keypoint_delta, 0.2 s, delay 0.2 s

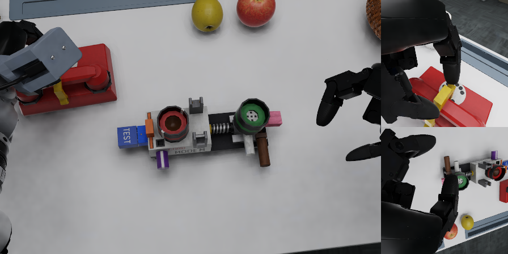R 186 558 188, -56 72 -42, -50 12 86, 45, tips 3 55 130, 1 109 124, -41 42 60. L -218 661 340, 43 90 9, 19 1 -98, 35, tips 4 -62 120, 0 -112 126, -40 -49 61. Camera 776, 0 94 34, 100 0 0

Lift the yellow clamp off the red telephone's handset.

R500500500502499496497500504t500501500i500499500m500500500 L502510500499500504501500495t500500500i500499500m500500500
